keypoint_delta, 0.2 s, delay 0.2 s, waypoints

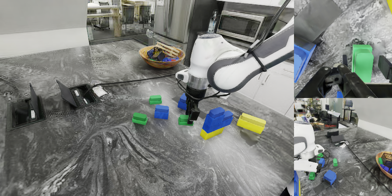R 203 466 524, 1 100 -1, -7 -1 -100, 56. Camera 499, 2 57 82, 100 -4 0

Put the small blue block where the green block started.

R450450510499500496501500504
